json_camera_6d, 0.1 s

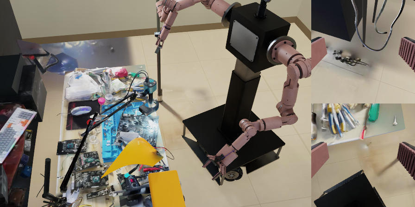R 5 -359 2180, -37 66 66, 5 -69 72, 81. L 282 383 1796, -66 72 21, -47 -62 63, 81. Base. Camera 1512, 0 -72 -69
{"right": {"position": [0.005, -0.359, 2.180], "rotation": [-0.928, -0.297, -0.224, 0.047, -0.693, 0.720], "gripper": 0.081}, "left": {"position": [0.282, 0.383, 1.796], "rotation": [-0.585, -0.319, -0.746, -0.470, -0.616, 0.632], "gripper": 0.081}, "base": [0.000, 0.000, 0.000]}

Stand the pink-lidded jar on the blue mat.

{"right": {"position": [0.005, -0.359, 2.180], "rotation": [-0.929, -0.296, -0.223, 0.048, -0.693, 0.720], "gripper": 0.081}, "left": {"position": [0.282, 0.382, 1.796], "rotation": [-0.586, -0.318, -0.745, -0.470, -0.615, 0.632], "gripper": 0.081}, "base": [0.009, -0.003, 0.012]}
